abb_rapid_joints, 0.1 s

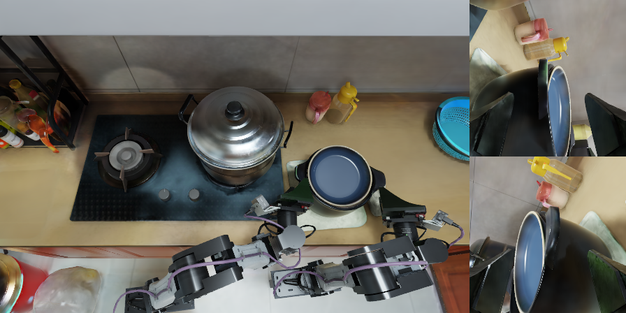R joints -82 94 25 66 -72 62, 206 -484 152, 98 -18 -1, -9 -42 -90, 86. L joints -76 121 61 61 -66 -74, 264 -224 154, 99 -17 1, -5 -26 96, 84. Camera 6 1 938, 44 -5 -90, -11 -99 1
T_ROB_R: MoveAbsJ [-82.5,94.4,25.4,66.4,-72.3,62.1], vmax, fine, tool0;
T_ROB_R: g_MoveTo 86.1;
T_ROB_L: MoveAbsJ [-75.6,120.8,61.1,60.6,-65.8,-73.8], vmax, fine, tool0;
T_ROB_L: g_MoveTo 84.1;

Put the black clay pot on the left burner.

T_ROB_R: MoveAbsJ [-82.5,94.4,25.4,66.4,-72.3,62.0], vmax, fine, tool0;
T_ROB_R: g_MoveTo 86.3;
T_ROB_L: MoveAbsJ [-75.6,120.6,60.9,59.9,-65.6,-74.2], vmax, fine, tool0;
T_ROB_L: g_MoveTo 85.8;
